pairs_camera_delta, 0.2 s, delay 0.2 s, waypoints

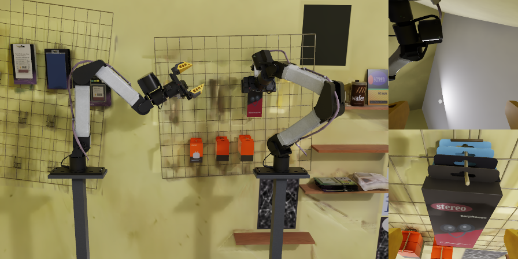R 274 -180 1605, -8 19 98, 99 -5 9, 91. L 4 -210 1429, 87 -49 0, -49 -87 10, 86. Camera 667, 1 -98 -21

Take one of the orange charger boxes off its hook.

R: position x=+6 y=+8 z=-13 rotation rx=+2.3 ry=+2.3 rz=+2.9 grip=+1 | L: position x=+0 y=+1 z=+0 rotation rx=+0.4 ry=+0.0 rz=+0.1 grip=+1
